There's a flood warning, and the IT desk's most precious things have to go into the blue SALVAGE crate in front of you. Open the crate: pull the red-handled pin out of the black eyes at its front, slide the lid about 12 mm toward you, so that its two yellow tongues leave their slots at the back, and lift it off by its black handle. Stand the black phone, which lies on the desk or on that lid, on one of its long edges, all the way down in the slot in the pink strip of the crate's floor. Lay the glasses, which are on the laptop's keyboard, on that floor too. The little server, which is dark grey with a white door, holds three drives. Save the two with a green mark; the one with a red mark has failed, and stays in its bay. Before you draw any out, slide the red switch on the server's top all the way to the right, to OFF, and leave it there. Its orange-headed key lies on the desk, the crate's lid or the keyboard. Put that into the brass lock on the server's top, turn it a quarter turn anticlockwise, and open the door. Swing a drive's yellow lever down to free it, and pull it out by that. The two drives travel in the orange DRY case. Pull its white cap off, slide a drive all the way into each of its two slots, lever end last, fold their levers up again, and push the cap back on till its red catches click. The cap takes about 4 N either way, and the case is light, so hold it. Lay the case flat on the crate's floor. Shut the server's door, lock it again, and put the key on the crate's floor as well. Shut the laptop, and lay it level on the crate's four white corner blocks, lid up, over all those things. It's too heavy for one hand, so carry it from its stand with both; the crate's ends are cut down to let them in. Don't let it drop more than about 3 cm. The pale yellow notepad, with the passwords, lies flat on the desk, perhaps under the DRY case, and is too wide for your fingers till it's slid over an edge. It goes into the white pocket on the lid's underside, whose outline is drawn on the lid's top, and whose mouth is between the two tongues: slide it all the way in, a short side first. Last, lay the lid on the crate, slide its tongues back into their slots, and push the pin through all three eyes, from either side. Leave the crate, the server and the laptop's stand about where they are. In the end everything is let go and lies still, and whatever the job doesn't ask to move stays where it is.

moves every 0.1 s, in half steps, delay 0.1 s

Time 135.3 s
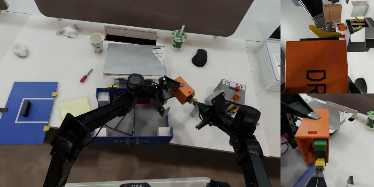C560 R561665328445538575581503558000 L549664343600500507500600500068

R540506454492504496500
R537522480488514497500 L498498502
R540534506484526499500 L498498504
R551542520482538499500 L500496504
R557544525482542499500 L500496504
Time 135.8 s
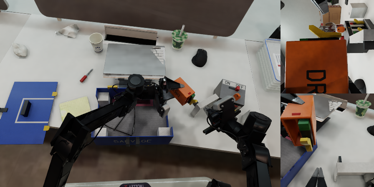C560 R571668324457545578588503547000 L549664342600501506499600500068

R557542527484544497500 L500496504
R555542527484542497500 L500496504
R557542525484544499500
R557542525484544499500
R557540525486544497500
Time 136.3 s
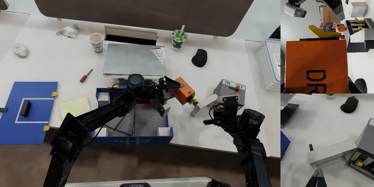C560 R584678330485557580599505515000 L549664343600500507500600500068

R557538525486544497500
R555532523488540497500
R547526520490534500500
R539518518492528500500
R524510511496518498500
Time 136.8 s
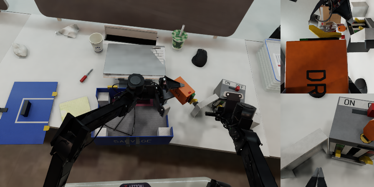C560 R595688334508567574599503486000 L549663343600500507500600500068

R520506509498516498500
R520508509498516498500
R522508509498516500500
R518506507498514500500
R516506507498512498500
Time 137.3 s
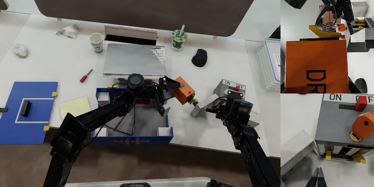C560 R599690336517570570597502474000 L549663343600500507500600500068

R516506507498512498500
R518506507498512498500
R514502505498510500500
R510500502500506500500
R506500500
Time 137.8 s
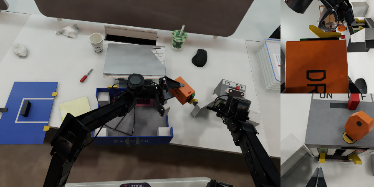C560 R601692338522571567595500468000 L549663343600500507500600500068

R504500498
hold
R508502510
R511504523498504500500
R515504531
R517502531
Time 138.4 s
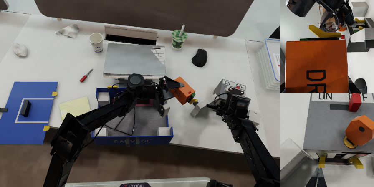C560 R602693340522572565595500467000 L549663343600500507500600500068

R511500519
R504496508
R502504504
R502512504
R500520502
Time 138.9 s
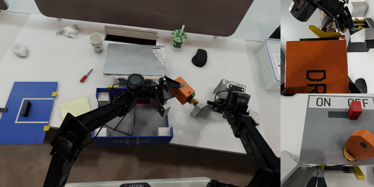C560 R604694343523572565594500466000 L549663343600500507500600500068

R500522500
R498520494508500496500
R497518488516500495500
R497512484520502491500
R495508484522502491500
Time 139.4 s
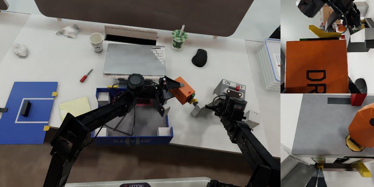C560 R604699341524568569594500466000 L549663343600500507500600500068

R495510486522500491500
R497512488520500493500
R498516492516500495500
R498516494514500495500
R498520496512502495500
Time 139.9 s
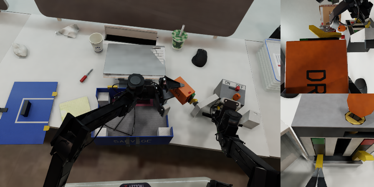C560 R602703338528557578594501466000 L549663343600500507500600500068

R498522498510502494500
R500512500506500496500
R500510496
R498502494492498504514
R496492494488498505509
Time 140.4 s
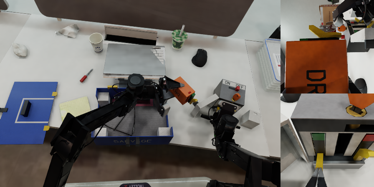C560 R602705338530551581594500465001 L549663343600500507500600500068

R496494494490498504525
R498502494496500502518
R498506496498500500511
R498504498
hold
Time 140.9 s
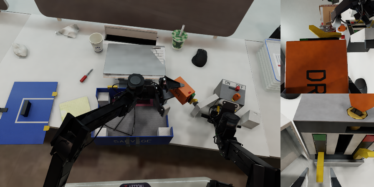C560 R602704338528555579594500466027 L549663343600500507500600500068

hold
R504518502498500500500
R504530508496500502500
R502526506
R500508506
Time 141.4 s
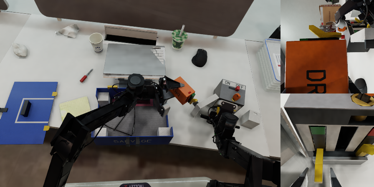C560 R602708338528557577594500466028 L549663343600500507500600500068

R500496506
R498498502502498500473
R498498502500498500473
R498498502500498500486
R498500502500500500492
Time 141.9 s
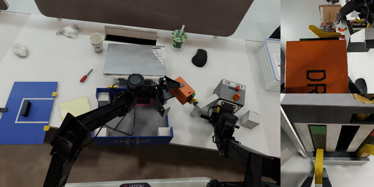C560 R602708338528556578594500466009 L549663343600500507500600500068

R498500500500500500492
R500500500500500500492
R496500490
R493500484
R493502480
R497502486
R497502488
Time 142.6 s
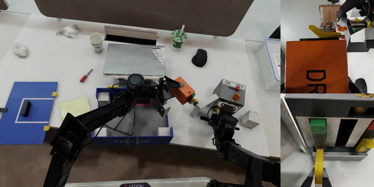C560 R601708336528556578594500466009 L549663343600500507500600500068

R497502486
R495502482
R495502482
R497502486
R498502492
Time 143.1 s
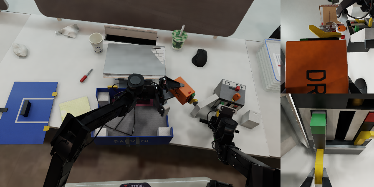C560 R600708333528556578594500466009 L549663343600500507500600500068

hold
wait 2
R493504476
R484504455
R480506445
R482506445
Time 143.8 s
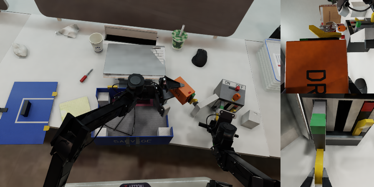C560 R598709327528556578594500466009 L549663343600500507500600500068

R482506449
R486506457
R490504463
R493504478
R495504482
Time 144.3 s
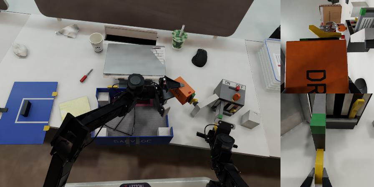C560 R594709317528556578594500466009 L549663343600500507500600500068

R495502484
R495502482
R495502482
R495502484
R497502484
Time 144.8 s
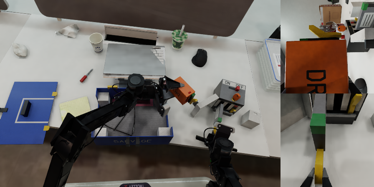C560 R593709313528556578594500466009 L549663343600500507500600500068

R497500486
R498500490
R500502496
hold
hold
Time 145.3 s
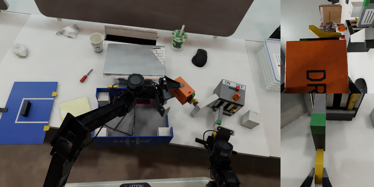C560 R592709311528556578594500466009 L549664343600500507500600500068

R502496502
R502496502
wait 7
R500478494502486500492
R501456486504474500492
R491450478504460500492
R481460473500452500492
R471458471500448500492
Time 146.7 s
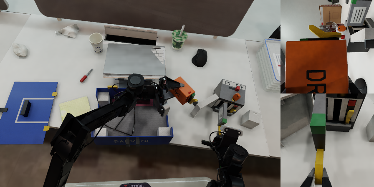C560 R595700309519552584597502477009 L549664343600500507500600500068

R461450472502446500492
R447442472504444502492
R437436469504444504492
R431440471506444506492
R431448473508446508492
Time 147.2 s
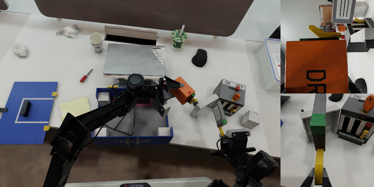C560 R589685303489550586599501512009 L549664343600500507500600500068

R437460477508448508492
R443464479512448509492
R449470482514450507492
R453470484516450509492
R456474500514466507492
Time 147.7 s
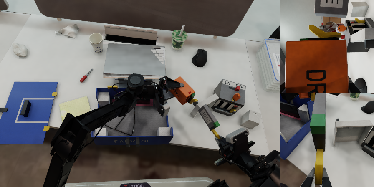C560 R580678298458547577588502547009 L549664343600500507500600500068

R459478512512482509492
R469482521510492508492
R477488515505496514492
R479488511503498514492
R478490509501500514492
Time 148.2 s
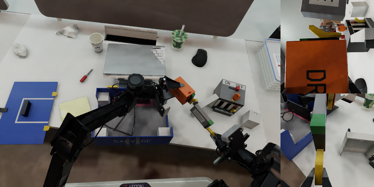C560 R576676301450545574582497558009 L549664343600500507500600500068

R479492511501500512492
R481494511499500512492
R482496509500500510492
R484496505500498510492
R488498499500498510492
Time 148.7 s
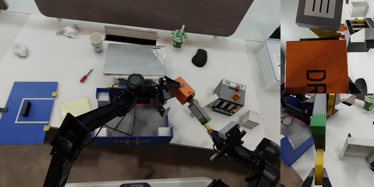C560 R573675304449543575582497557009 L549664343600500507500600500068

R490500496498498510492
R488500495500498508492
R488500495500496508492
R488498495500496508492
R488498495500496508492
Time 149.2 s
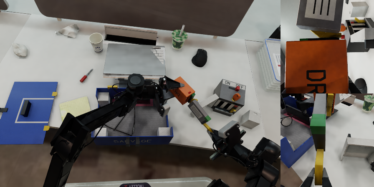C560 R573675304449543575582499557009 L549664343600500507500600500068

R490496496502498506492
R494496498
hold
hold
hold
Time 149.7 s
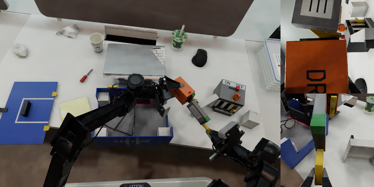C560 R572675304447541574582501558009 L549664343600500507500600500068

hold
R496500508498498502492
R493502518498496502492
R497502516
R504502508
R504504506
R502504508
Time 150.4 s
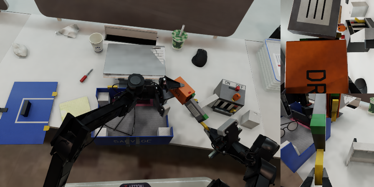C560 R570674306444540573580503560009 L549664343600500507500600500068

R500506510
R499504512
R502510510
R504514508 L502500494
R504512504 L502500492
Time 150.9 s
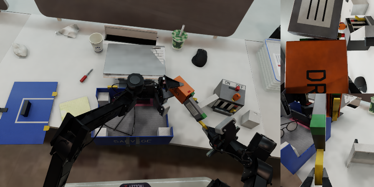C560 R569676307444541572580504560009 L548664344600500508500600500068

R506506504 L502500492
R502498508500502494492 L502500492
R499496514498502494492 L502500492
R499492514498500494492 L502500492
R499484514500500492492 L502500490
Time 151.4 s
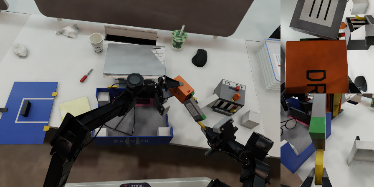C560 R568677308445543571580505559009 L548663344600500509500600500068

R499480514500500492492 L505502488500506500490
R497478514498500492492 L505502486500508500490
R497476514498498492492 L507502482498508500490
R499480512502498494492 L509502482498508502490
R499480512508498496492 L509504482498508502490
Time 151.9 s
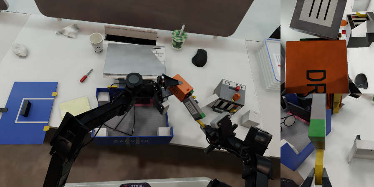C560 R568676309447551568581506559009 L547663346599500511500600501068

R499480512510498496492 L509504480498508502490
R499480512510498496492 L509502480498508500490
R499480512512498499492 L507502482500508500490
R499478512512498499492 L507502482500508500490
R499478512512498499492 L507502482498508500490
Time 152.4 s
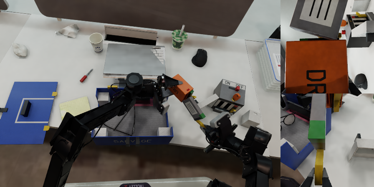C560 R568677309448552567581506558009 L548663346599500511500600501068

R499480512512498499492 L507504482498508502490
R499480512512498499492 L507504482498508502490
R501480512512498499492 L507504482498508502490
R501482512512496499492 L507504482498508502490
R499482512512496499492 L507504482498508502490
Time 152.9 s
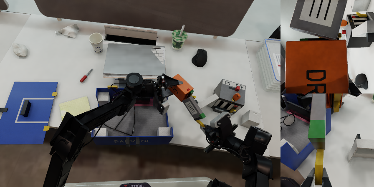C560 R568676309448552568581506558009 L548663346599500511500600501068

R499480512510498498492 L507504482498508502490
R499480512510498498492 L507504482498508502490
R499480512510498498492 L507504482498508502490
R506482504514498499492 L507504482498508502490
R512484497516498501492 L507504482498508500490
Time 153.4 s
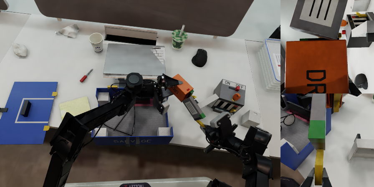C560 R568676309448552568581506558009 L548663346599500511500600501068

R515488489518496505492 L507504482498508500490
R515496485514498503492 L505502486500506500490
R510500490508498500492 L500502490
R510502490506500500492
R513506489 L489500524500492500490
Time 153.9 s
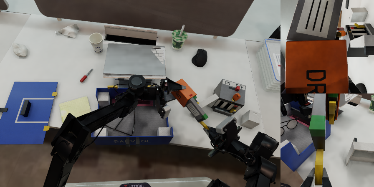C560 R570674306445543571580503560009 L550664340600500503500600499068

R513506489504502500492 L487498527502490500490
R512510491 L489498528502490500490
R510510494 L489496528502488500490
R508510496496504498492 L491496526502490500490
R504510500494504498492 L493496522500490498490
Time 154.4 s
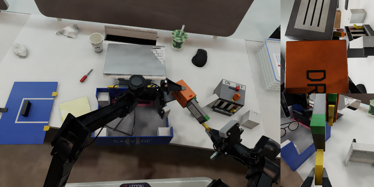C560 R571674305443539573579502561009 L550664340600501502499600500068

R500510502 L497494516500492498490
R500510504 L502496508
R500512504
R502512502494502498492
R504512500
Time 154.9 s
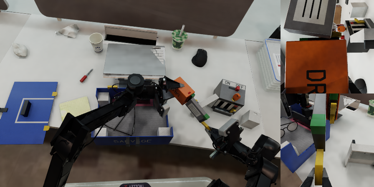C560 R571673306444539573580502560009 L549664343600500506500600500068

R504512498
R504510498
R504510498
R504510498
R502508498
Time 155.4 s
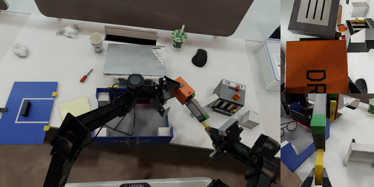C560 R571674306444540573580502560009 L549663343600500507500600500068

R500506498
R500504498
hold
hold
hold
